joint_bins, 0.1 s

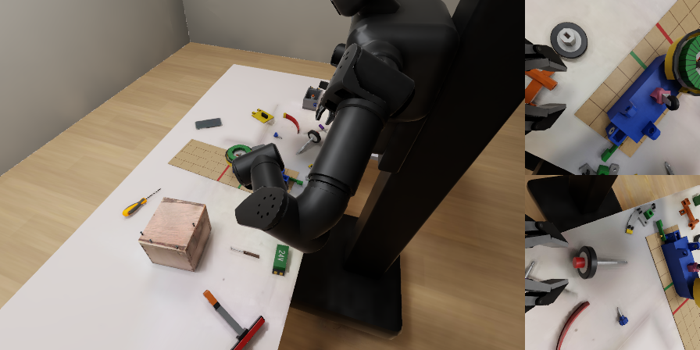R joints 30 -101 51 -113 -36 -18 -1, 110 -356 101, 20 48 -86, 88 -47 -6, 47. L joints -28 64 -68 -130 65 59 17, 222 159 92, 10 -29 -95, -82 -57 9, 47. Camera 57 743 851, 21 -65 -73, -95 -31 0

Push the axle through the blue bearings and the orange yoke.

128 128 128 128 128 128 128 115 133 127 134 131 148 127 146 111
